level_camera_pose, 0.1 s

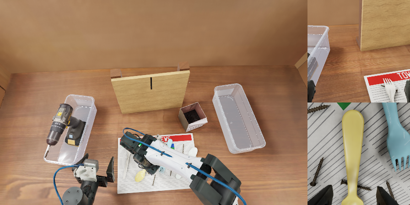R -28 886 181, 1 100 0, 79 -1 -62, 45. L -209 774 179, 13 25 96, 99 -2 -13, 95. Camera 933, -1 88 47, 100 1 0
R493722295501600500579499438045 L448694295513525596599498487095

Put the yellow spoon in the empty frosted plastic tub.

R493722296501600499578498438045
